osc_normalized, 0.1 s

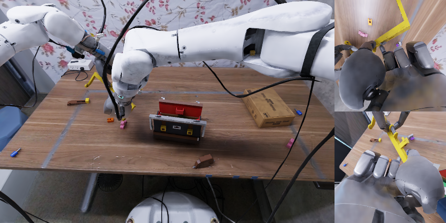R 539 196 154, 91 19 -37, 40 -61 68, 25, tips -40 -143 235, -39 -177 235, -13 -138 139, 5 -143 129, 24 -149 124. L 599 263 181, -24 22 -95, 89 -35 -31, 14, tips -52 156 221, -52 178 223, -25 148 130, -6 153 123, 13 163 111. Camera 39 18 617, 69 2 -73, 1 -100 -1

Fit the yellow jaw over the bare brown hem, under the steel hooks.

[-0.076, 0.027, 0.014, 0.031, 0.038, -0.007, 0.40, 0.000, 0.000, 0.000, 0.000, 0.000, 0.000, 0.000, 0.000, 0.000, 0.000, 0.000, 0.000, 0.000, 0.000, 0.000, -0.004, 0.002, -0.002, 0.002, 0.003, -0.001, 1.00, 0.000, 0.000, 0.000, 0.000, 0.000, 0.000, 0.000, 0.000, 0.000, 0.000, 0.000, 0.000, 0.000, 0.000, 0.000]
